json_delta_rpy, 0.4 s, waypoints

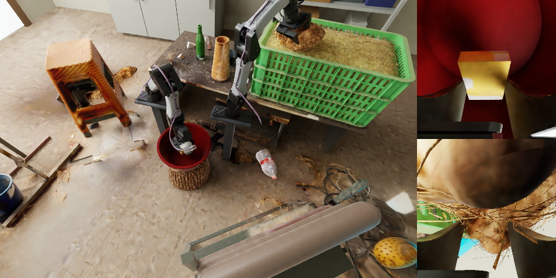R 247 -471 808, 37 -37 -85, 72 -46 51, 66. L -166 30 270, -18 -17 -97, -76 65 3, 56. Camera -767 -314 1318, 55 16 -82, 27 -96 -1

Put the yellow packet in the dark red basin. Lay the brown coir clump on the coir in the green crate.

{"right": {"position": {"x": 0.0, "y": 0.0, "z": -0.2}, "rotation": {"roll": 0.1, "pitch": 0.2, "yaw": 0.0}, "grip": 0.64}, "left": {"position": {"x": 0.1, "y": -1.5, "z": -45.5}, "rotation": {"roll": -0.1, "pitch": -1.6, "yaw": 0.0}, "grip": 0.46}}
